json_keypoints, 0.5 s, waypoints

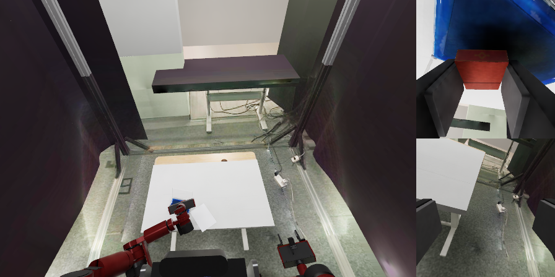R 286 -442 100, 93 -1 -37, 9 -96 28, 78. L 518 128 47, 54 6 -84, -24 97 -8, 31. Camera -77 -47 1226, 70 0 -71, -3 -100 -3
{"right": {"points": [173.9, -440.1, 144.5, 280.9, -395.2, 87.0, 290.1, -488.6, 114.0]}, "left": {"points": [453.2, 120.8, 148.2, 511.7, 152.8, 45.2, 524.0, 103.5, 49.5]}}

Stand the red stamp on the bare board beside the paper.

{"left": {"points": [419.3, 98.8, 177.8, 488.5, 117.0, 79.5, 510.4, 89.0, 97.8]}}
